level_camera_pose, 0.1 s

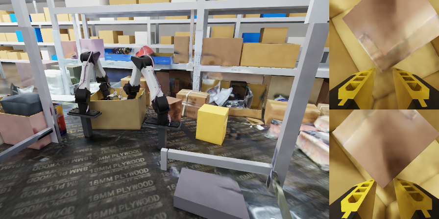R -293 559 1288, -36 90 24, 61 3 79, 35. L -440 553 1402, 37 91 -17, -50 4 -87, 36. Camera 665, 0 38 92, 100 0 0
R427640572464590524561503579035 L390638601537591483450504413036

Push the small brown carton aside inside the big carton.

R430641573467591524563502578036 L389638598537590479451500413036
